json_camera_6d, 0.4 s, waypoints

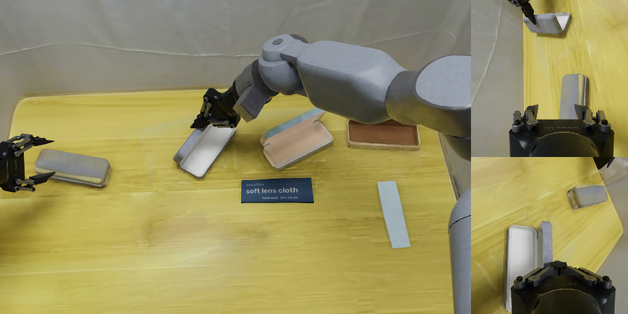R -92 -67 1095, -63 31 71, -68 -67 -31, 0. L -369 1 1008, 42 -17 89, -4 98 20, 64. Camera 1012, 0 -47 -88
{"right": {"position": [-0.092, -0.067, 1.095], "rotation": [-0.375, 0.677, -0.634, -0.679, -0.666, -0.310], "gripper": 0.000}, "left": {"position": [-0.369, 0.001, 1.008], "rotation": [0.905, 0.125, -0.407, -0.043, 0.978, 0.205], "gripper": 0.064}}

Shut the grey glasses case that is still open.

{"right": {"position": [-0.061, -0.043, 1.103], "rotation": [-0.376, 0.679, -0.630, -0.682, -0.663, -0.308], "gripper": 0.000}, "left": {"position": [-0.369, 0.001, 1.008], "rotation": [0.905, 0.124, -0.406, -0.042, 0.978, 0.205], "gripper": 0.064}}
